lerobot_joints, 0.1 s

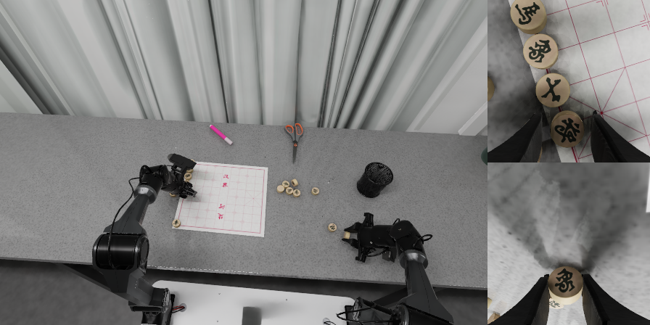R joints -18 69 -36 37 55 60, 226 -276 22, 35 39 -86, -93 25 -26, 25. L joints 2 91 -62 -14 46 30, 358 280 24, 32 -13 -94, -38 -93 0, 36. Camera -116 43 905, 56 3 -82, 6 -100 0
{"right_j1.pos": -18.4, "right_j2.pos": 69.0, "right_j3.pos": -35.6, "right_j4.pos": 37.5, "right_j5.pos": 54.8, "right_j6.pos": 59.8, "right_grip.pos": 25, "left_j1.pos": 1.9, "left_j2.pos": 91.0, "left_j3.pos": -61.8, "left_j4.pos": -13.8, "left_j5.pos": 46.4, "left_j6.pos": 30.4, "left_grip.pos": 36}

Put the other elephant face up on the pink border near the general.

{"right_j1.pos": -18.7, "right_j2.pos": 68.1, "right_j3.pos": -37.5, "right_j4.pos": 36.4, "right_j5.pos": 57.2, "right_j6.pos": 61.6, "right_grip.pos": 18, "left_j1.pos": 2.0, "left_j2.pos": 90.0, "left_j3.pos": -64.2, "left_j4.pos": -13.0, "left_j5.pos": 49.9, "left_j6.pos": 29.3, "left_grip.pos": 36}
